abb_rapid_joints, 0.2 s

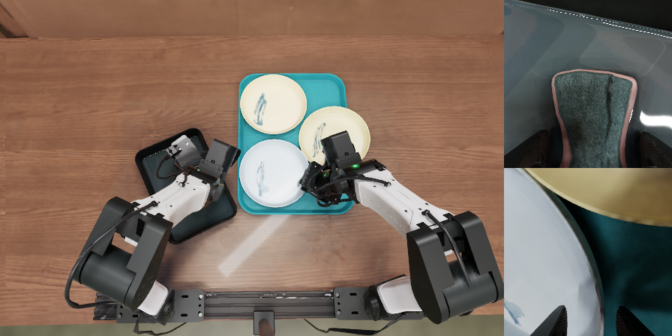R joints 18 94 46 -27 -20 45, 281 -100 31, 15 38 -91, -39 -83 -41, 31. L joints -25 100 45 -16 -34 -58, 333 194 27, 47 37 -80, 61 -79 -1, 56. Camera 51 32 900, 31 0 -95, -1 -100 -1
T_ROB_R: MoveAbsJ [18.3,94.3,46.0,-27.5,-20.2,44.9], vmax, fine, tool0;
T_ROB_R: g_MoveTo 31.2;
T_ROB_L: MoveAbsJ [-25.3,100.1,44.8,-16.4,-34.4,-57.8], vmax, fine, tool0;
T_ROB_L: g_MoveTo 55.7;

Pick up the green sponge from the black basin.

T_ROB_R: MoveAbsJ [18.6,94.1,45.3,-27.3,-18.8,45.2], vmax, fine, tool0;
T_ROB_R: g_MoveTo 30.3;
T_ROB_L: MoveAbsJ [-25.5,100.9,44.7,-16.4,-33.6,-57.1], vmax, fine, tool0;
T_ROB_L: g_MoveTo 55.6;
